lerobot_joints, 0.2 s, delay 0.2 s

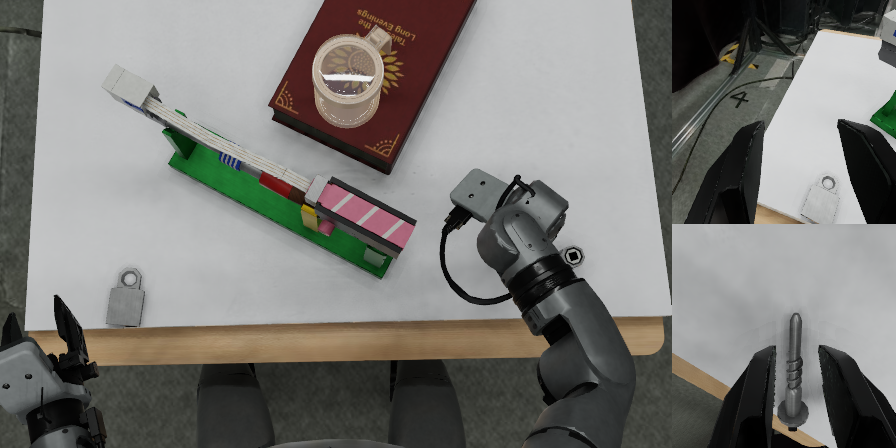R joints -38 -34 42 23 -19 68 64, 258 -231 35, -6 -5 -100, 73 -68 -1, 24. L joints -24 104 -107 -44 -42 -57 78, 186 279 208, 88 32 -35, 34 -94 -1, 42. Camera 125 -11 952, 18 -1 -98, -4 -100 0
{"right_j1.pos": -38.3, "right_j2.pos": -34.4, "right_j3.pos": 41.6, "right_j4.pos": 23.4, "right_j5.pos": -18.5, "right_j6.pos": 68.0, "right_j7.pos": 64.1, "right_grip.pos": 30, "left_j1.pos": -24.2, "left_j2.pos": 103.7, "left_j3.pos": -106.8, "left_j4.pos": -44.1, "left_j5.pos": -42.2, "left_j6.pos": -57.2, "left_j7.pos": 78.0, "left_grip.pos": 51}

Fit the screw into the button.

{"right_j1.pos": -37.5, "right_j2.pos": -31.9, "right_j3.pos": 40.3, "right_j4.pos": 29.3, "right_j5.pos": -18.1, "right_j6.pos": 63.7, "right_j7.pos": 60.8, "right_grip.pos": 29, "left_j1.pos": -24.2, "left_j2.pos": 103.7, "left_j3.pos": -106.8, "left_j4.pos": -44.1, "left_j5.pos": -42.2, "left_j6.pos": -57.2, "left_j7.pos": 78.0, "left_grip.pos": 51}
